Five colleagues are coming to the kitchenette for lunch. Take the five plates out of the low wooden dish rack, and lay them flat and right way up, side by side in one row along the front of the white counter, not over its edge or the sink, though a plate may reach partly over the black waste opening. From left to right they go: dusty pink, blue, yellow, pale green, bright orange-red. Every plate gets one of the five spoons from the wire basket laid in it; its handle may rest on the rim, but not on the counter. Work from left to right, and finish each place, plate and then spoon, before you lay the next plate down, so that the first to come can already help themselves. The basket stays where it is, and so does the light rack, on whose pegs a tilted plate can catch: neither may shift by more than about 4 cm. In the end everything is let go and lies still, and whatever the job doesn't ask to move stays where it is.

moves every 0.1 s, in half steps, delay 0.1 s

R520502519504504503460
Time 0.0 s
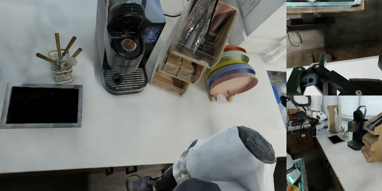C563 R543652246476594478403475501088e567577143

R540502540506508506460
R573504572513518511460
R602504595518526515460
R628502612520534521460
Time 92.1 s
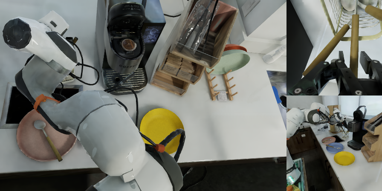C563 R465685381511582556402517495029e525614248

R497502506501500502476
R499498503500500500485
R500500500500500500486
R501500497500500500486
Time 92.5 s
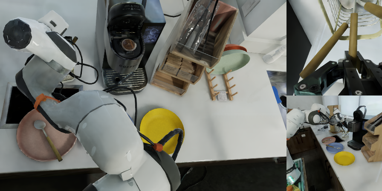C563 R464686382511581557402517495014e524615249

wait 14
R503500496
hold
hold
hold
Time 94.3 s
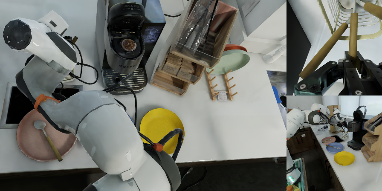C563 R464686382511581558402517495014e524615249

hold
hold
hold
hold
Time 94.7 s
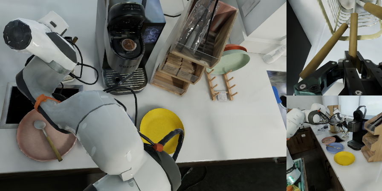C563 R464686382511581558402517495014e525614249

hold
R502482504
R506464506
R508446510
R511432512
R512422514
R512418514
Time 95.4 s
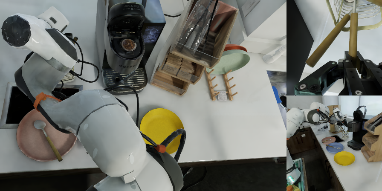C563 R465680383511580559402517496014e525613248

R510414515494498501490
R509410516492498502490
R508402519492498502490
R506396519492498502490
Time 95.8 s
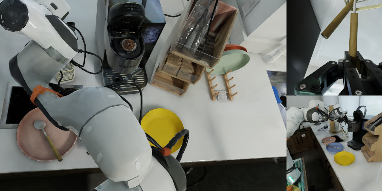C563 R467666385513579559402518497014e526611247

R508388514493498504490
R508384510493500508490
R515402485493504513490
R519432469493504513490
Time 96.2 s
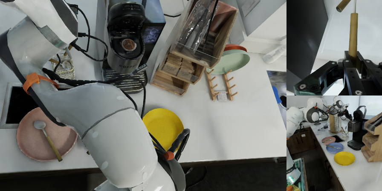C563 R471646386513580559401517500014e526609246

R539438430491510516490
R569444389487514518490
R592442356487518523490
R614464330483518523490
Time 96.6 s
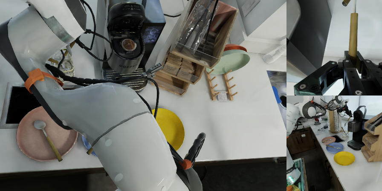C563 R477629381510579561401507507014e533596238

R633530302471518518490
R644626289458516511490
R646706288450514509490
R654750299446516509490
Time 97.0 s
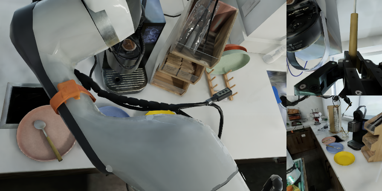C563 R496603363504578562402491518014e546576217

R664760308443516508490
R670748323446516509490
R665702343455514513490
R656634380468514517490
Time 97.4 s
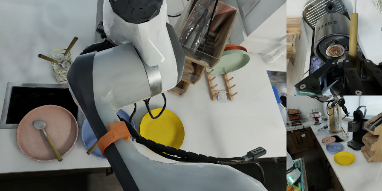C563 R520631342507591542405493531014e554569202

R645572411478514521490
R639550438482516521490
R634550454482514521490
R630564470481514520490
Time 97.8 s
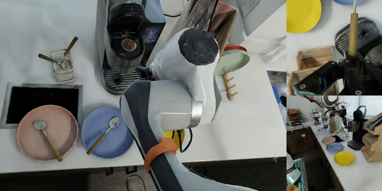C563 R547649326503596526411491544014e559567193

R627574483479514520490
R623586496478514519490
R620596512477514517490
R611610528477512517490
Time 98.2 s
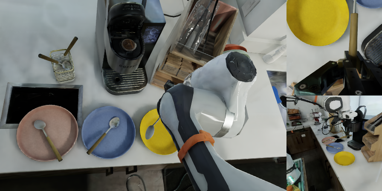C563 R570663319497599515418489556014e562568194

R604622541478510514490
R588630552480508513490
R575636562483508511490
R546624568490504510490
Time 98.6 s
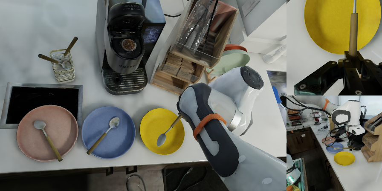C563 R588686315491600501426493566014e565571209

R527610570495500507490
R510588568
R502570565505494504490
R497538561506494503490
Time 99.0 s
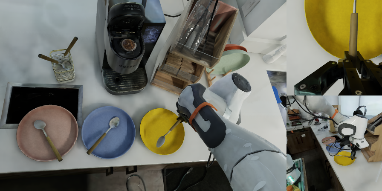C563 R592703316489599496428495569014e566577221

R496514559508494502490
R493498558509494504490
R493490558509492504490
R492490557509492504514
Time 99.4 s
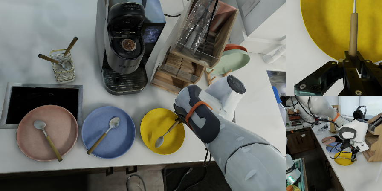C563 R593706317489599496428495570014e566578224

R493492554509492504513
R496494550506494503513
R502496540505496502505
R504496528
